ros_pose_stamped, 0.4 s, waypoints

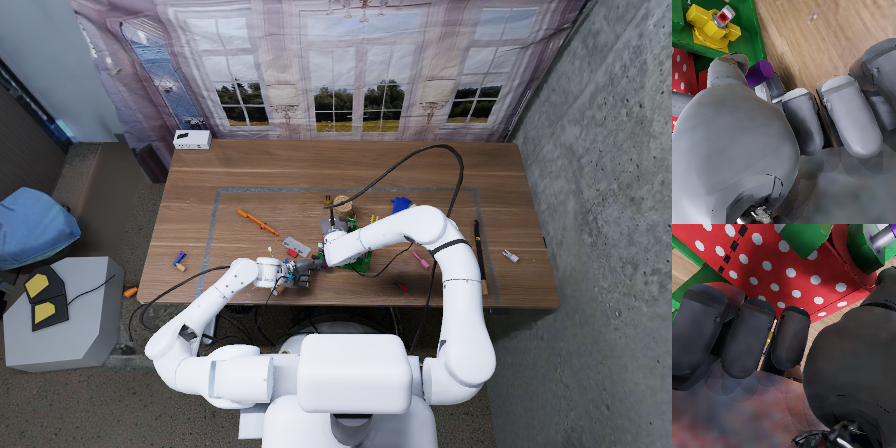R 524 55 68, -3 -9 -100, -98 21 1, 87, tips -80 -112 233, -78 -214 233, -26 -135 139, -12 -144 129, 5 -151 122. L 431 66 56, 5 -96 -27, 0 27 -96, 22, tips -67 152 218, -66 182 217, -32 147 125, -13 153 117, 9 153 118. Camera -107 31 1335, 48 0 -88, 1 -100 1
right_pose: {position: {x: 0.5242, y: 0.0550, z: 0.0679}, orientation: {x: 0.628, y: -0.777, z: 0.027, w: 0.038}}
right_gripper: {position: 0.0870}
right_thumb: {thumb_x: -0.0802, thumb_y: -0.1124, thumb_z: 0.2334}
right_index: {index_x: -0.0777, index_y: -0.2143, index_z: 0.2331}
right_middle: {middle_x: -0.0260, middle_y: -0.1349, middle_z: 0.1388}
right_ring: {ring_x: -0.0118, ring_y: -0.1435, ring_z: 0.1288}
right_little: {little_x: 0.0054, little_y: -0.1509, little_z: 0.1224}
left_pose: {position: {x: 0.4313, y: 0.0660, z: 0.0561}, orientation: {x: -0.017, y: 0.795, z: -0.606, w: 0.021}}
left_gripper: {position: 0.0218}
left_thumb: {thumb_x: -0.0673, thumb_y: 0.1522, thumb_z: 0.2175}
left_index: {index_x: -0.0664, index_y: 0.1817, index_z: 0.2171}
left_middle: {middle_x: -0.0316, middle_y: 0.1468, middle_z: 0.1249}
left_ring: {ring_x: -0.0130, ring_y: 0.1533, ring_z: 0.1169}
left_little: {little_x: 0.0087, little_y: 0.1527, little_z: 0.1184}

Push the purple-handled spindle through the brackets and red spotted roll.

right_pose: {position: {x: 0.5245, y: 0.0551, z: 0.0680}, orientation: {x: 0.627, y: -0.777, z: 0.027, w: 0.039}}
right_gripper: {position: 0.0901}
right_index: {index_x: -0.0773, index_y: -0.2135, index_z: 0.2333}
right_ring: {ring_x: -0.0118, ring_y: -0.1436, ring_z: 0.1287}
left_pose: {position: {x: 0.4204, y: 0.0681, z: 0.0562}, orientation: {x: -0.016, y: 0.795, z: -0.606, w: 0.022}}
left_gripper: {position: 0.0239}
left_thumb: {thumb_x: -0.0670, thumb_y: 0.1529, thumb_z: 0.2174}
left_index: {index_x: -0.0662, index_y: 0.1814, index_z: 0.2171}
left_middle: {middle_x: -0.0316, middle_y: 0.1469, middle_z: 0.1248}
